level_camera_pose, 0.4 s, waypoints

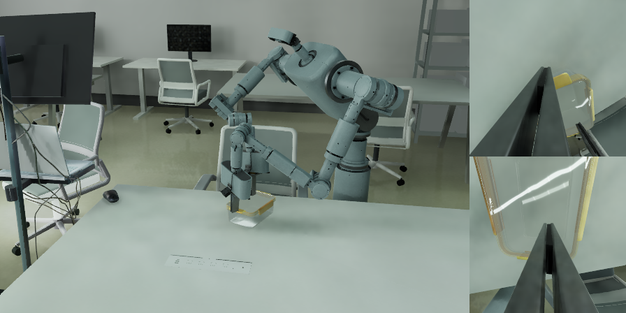R 75 790 1733, 6 99 -15, -83 13 55, 0. L -1 787 1573, -3 98 17, -55 -16 82, 0. Camera 879, 0 34 94, 100 0 0
R519698683506599485417513555000 L500697643497598517445484582000

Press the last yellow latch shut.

R519698684505599486418513556000 L501702645498598517444484582000
